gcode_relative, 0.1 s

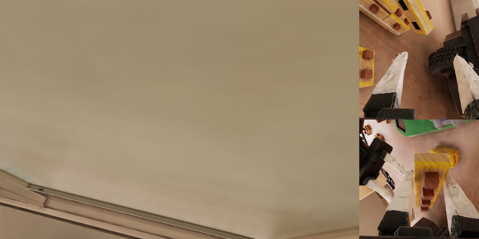R 126 8 137, -9 77 -63, -17 -64 -75, 31. L 55 116 143, -34 -92 -18, -57 6 82, 48. Camera 521 97 952, -45 -9 -89, -19 98 0

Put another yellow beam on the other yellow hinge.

T1 G91 G1 X-4.5 Y4.8 Z-3.5 A-3.0 B3.8 C-3.9 S0.0
T2 G91 G1 X-17.1 Y14.2 Z-1.2 A1.3 B1.1 C0.2 S49.1
